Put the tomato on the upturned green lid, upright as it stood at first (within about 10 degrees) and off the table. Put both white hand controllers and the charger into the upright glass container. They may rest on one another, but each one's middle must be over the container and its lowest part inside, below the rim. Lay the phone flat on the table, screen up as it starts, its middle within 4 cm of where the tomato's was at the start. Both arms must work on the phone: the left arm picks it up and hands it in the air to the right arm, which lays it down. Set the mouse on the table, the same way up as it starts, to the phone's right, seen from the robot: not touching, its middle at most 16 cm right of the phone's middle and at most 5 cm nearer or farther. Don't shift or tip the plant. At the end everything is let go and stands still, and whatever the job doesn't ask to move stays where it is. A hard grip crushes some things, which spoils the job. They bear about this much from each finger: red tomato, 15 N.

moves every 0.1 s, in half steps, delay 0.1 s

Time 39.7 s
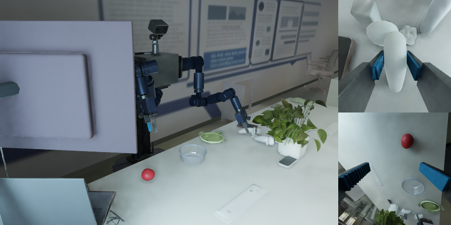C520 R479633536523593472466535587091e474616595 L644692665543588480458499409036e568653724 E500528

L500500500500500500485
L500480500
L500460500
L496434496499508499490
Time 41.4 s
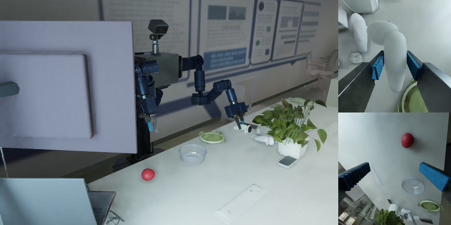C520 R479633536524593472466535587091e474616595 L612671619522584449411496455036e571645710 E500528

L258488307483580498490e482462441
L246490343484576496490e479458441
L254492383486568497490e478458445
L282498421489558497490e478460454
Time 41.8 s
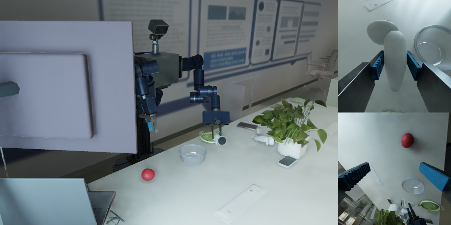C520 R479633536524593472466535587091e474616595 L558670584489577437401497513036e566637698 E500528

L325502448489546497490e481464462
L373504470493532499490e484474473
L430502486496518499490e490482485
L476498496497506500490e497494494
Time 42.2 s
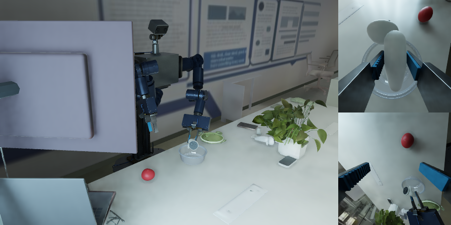C520 R479633536524593472466535587091e474616595 L529671576474573437408500538036e563631692 E500528

L496498499
hold
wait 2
L497512503
L494524503
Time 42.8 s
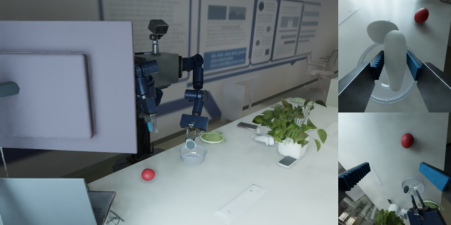C520 R479633536524593472466535587091e474616595 L528670576473573437408499538036e563631691 E500528

L496516502
L499514501
L499524501
L499516501
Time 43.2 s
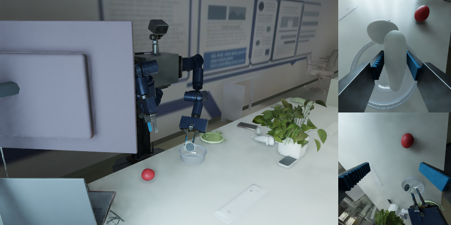C520 R479633536524593472466535587091e474616595 L527675576473573437408499538036e562632692 E500528

L500516500
L499524499
L499516501
L499516501
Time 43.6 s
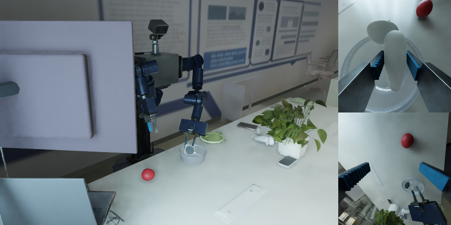C520 R479633536524593472466535587091e474616595 L527679576473573437407499538036e561633693 E500528

L500524500
L500516500
L500516500
L500524500
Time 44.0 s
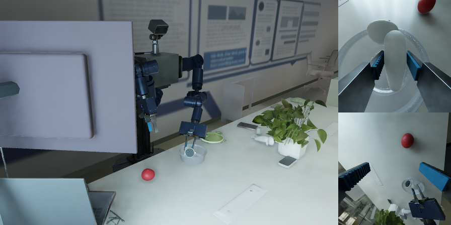C520 R479633536524593472466535587091e474616595 L527683576473573437408499538036e561634694 E500528

L499516501
L499510501
L500512500
L500506500500500500514
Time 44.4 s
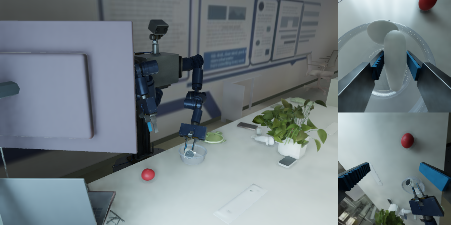C520 R479633536524593472466535587091e474616595 L527686576473573437408499538036e560635694 E500528

L500500500500500500513
hold
hold
hold
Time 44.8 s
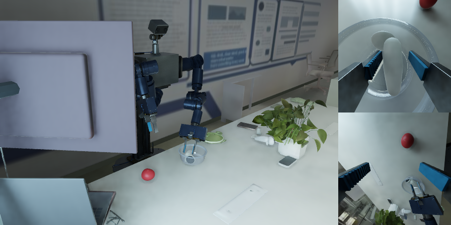C520 R479633536524593472466535587091e474616595 L527687576473573437407499538049e560635694 E500528

hold
L500480500
L500458500
L511436505500486500540
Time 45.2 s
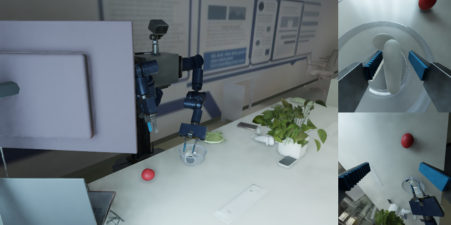C520 R479633536524593472466535587091e474616595 L527683577473573437408499538049e560635694 E500528

L523420514499472499540
L540428525499468499523
L556436534499464499500
L562442540500464497500
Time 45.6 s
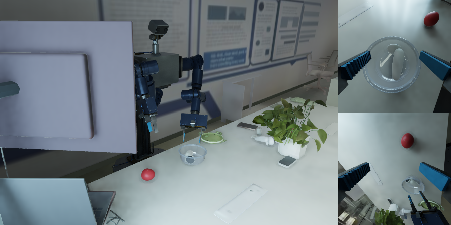C520 R479633536524593472466535587091e474616595 L536666581490572431401499514091e559637696 E500528

L562444540499464499500
L533468523499480499500
L506496506
hold
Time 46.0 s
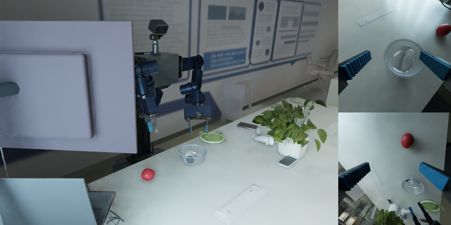C520 R479633536524593472466535587091e474616595 L544659586502572430400500498091e558639698 E500528

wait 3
L517508505501496501500e504504507
L561532520504488507500e516518524
L617560543505476513500e531536549
L669580570506464514500e544548573
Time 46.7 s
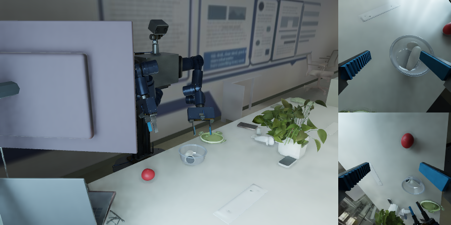C520 R479633536524593472466535587091e474616595 L557666591505573432401496488091e562643704 E500528

L713588601506454514500e552550591
L744582633504448510500e554546606
L759568666504446504500e554538617
L758540690501446496500e551528623
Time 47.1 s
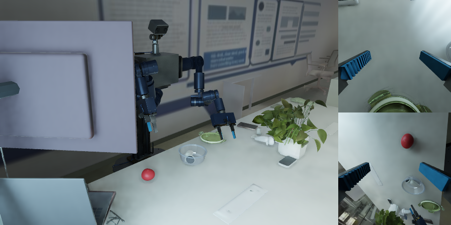C520 R479633536523593472466535587091e474616595 L609683619524577440413489452091e573652725 E500528

L740508700500448489500e544516619
L709480696501454484500e538504608
L668462671500464483500e532496591
L621458631498474484500e522494570
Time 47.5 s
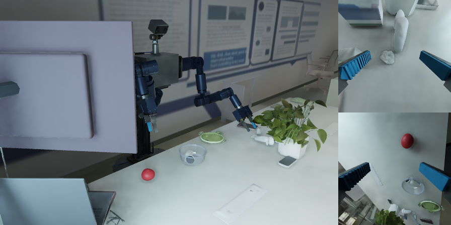C520 R479633536524593472466535587091e474616595 L651681656548573451432496427091e581655745 E500528

L567470578500486489500e511496541
L520490528501496496500e503498517
L503498506
hold
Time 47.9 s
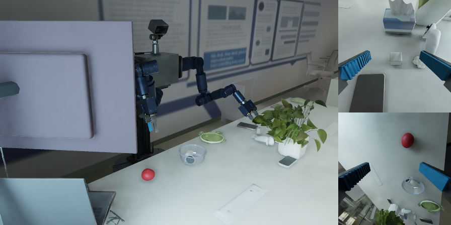C520 R479633536524593472466535587091e474616595 L664676671557570456439500421091e583654754 E500528

hold
hold
L501512496500500500488
L504522493500498500488
L506524494500498500484
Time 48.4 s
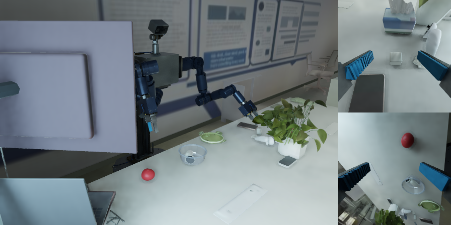C520 R479633536524593472466535587091e474616595 L664678671557569457440500420080e583655754 E500528

L506524494500500500486
L506526494500498500490
L506524494500498500492
L506524494
